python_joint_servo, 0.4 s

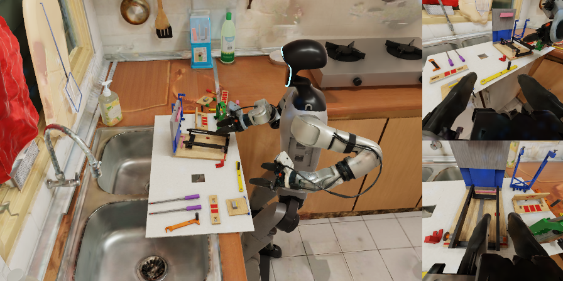R joints -21 -17 29 -44 77 59 -91, 286 -48 71, 89 2 -45, 3 -100 0, 29. L joints 77 21 12 -44 -26 -19 -33, 123 175 79, 91 -34 -24, -35 -94 -2, 72. Camera 143 1033 919, 12 -76 -64, -99 -16 0
right.servo_j([-0.370, -0.289, 0.511, -0.768, 1.347, 1.026, -1.589])
right.gripper.move(0.029)
left.servo_j([1.350, 0.359, 0.210, -0.775, -0.457, -0.336, -0.579])
left.gripper.move(0.072)

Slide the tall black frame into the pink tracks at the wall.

right.servo_j([-0.373, -0.287, 0.503, -0.703, 1.256, 1.015, -1.477])
right.gripper.move(0.028)
